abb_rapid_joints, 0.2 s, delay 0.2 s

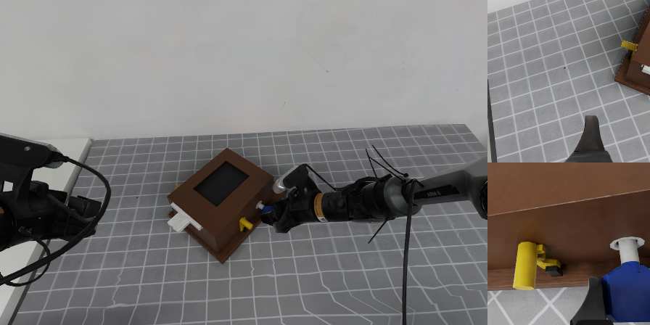R joints 29 115 -50 -61 -29 54, 339 -13 47, 32 67 -67, 72 -63 -28, 51. L joints -1 48 -44 -2 51 15, 228 293 266, 65 -5 -76, -25 -96 -15, 45. Camera 11 38 597, 66 2 -75, 0 -100 -3
T_ROB_R: MoveAbsJ [28.7,115.4,-49.8,-60.6,-28.8,54.1], vmax, fine, tool0;
T_ROB_R: g_MoveTo 50.8;
T_ROB_L: MoveAbsJ [-0.8,48.1,-44.5,-2.5,51.1,15.3], vmax, fine, tool0;
T_ROB_L: g_MoveTo 45.0;

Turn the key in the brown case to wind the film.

T_ROB_R: MoveAbsJ [23.8,119.4,-53.2,-73.8,-39.6,70.2], vmax, fine, tool0;
T_ROB_R: g_MoveTo 51.2;
T_ROB_L: g_MoveTo 45.3;
